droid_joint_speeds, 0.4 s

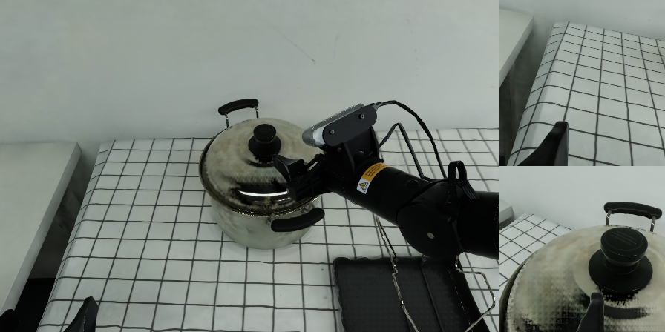R joints 36 93 -49 2 -21 -1, 389 -29 197, 78 53 -34, 56 -83 -1, 71. L joints 5 -3 3 -12 21 1, 177 294 143, 95 0 -30, 6 -98 17, 100. Camera 17 34 572, 68 3 -73, 0 -100 -4

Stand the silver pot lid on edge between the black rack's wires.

[0.00, 0.00, 0.00, 0.01, 0.00, -0.01, 0.30, 0.00, 0.00, 0.00, 0.00, 0.00, 0.00, 0.00]
